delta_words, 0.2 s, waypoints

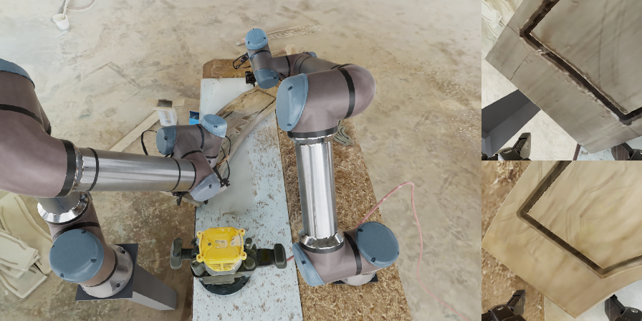R 116 946 944, 19 94 27, -98 20 -3, 87. L -153 933 381, -28 86 -43, 90 39 19, 88. Camera 990, 1 86 51, 100 -1 0

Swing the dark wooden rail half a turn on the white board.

R right 77 up 2 near 63 cw 18 tipleft 1 L left 88 away 43 cw 18 tipright 1 close 1
